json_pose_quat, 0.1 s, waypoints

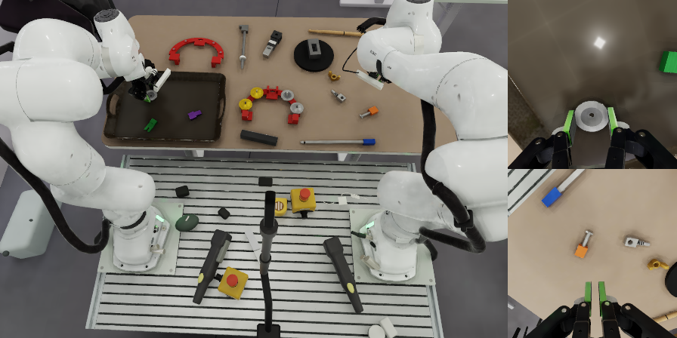R 412 -342 150, 7 -5 -100, 55 83 0, 12. L 435 417 16, -4 -8 -100, -95 32 1, 45. Camera -313 9 1073, 41 2 -91, 4 -100 -1
{"right": {"position": [0.412, -0.342, 0.150], "rotation": [0.040, 0.288, 0.957, -0.012], "gripper": 0.012}, "left": {"position": [0.435, 0.417, 0.016], "rotation": [0.038, 0.581, -0.813, 0.021], "gripper": 0.045}}

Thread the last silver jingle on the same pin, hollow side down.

{"right": {"position": [0.413, -0.340, 0.151], "rotation": [0.035, 0.300, 0.953, -0.006], "gripper": 0.052}, "left": {"position": [0.435, 0.417, 0.022], "rotation": [0.037, 0.576, -0.816, 0.022], "gripper": 0.005}}
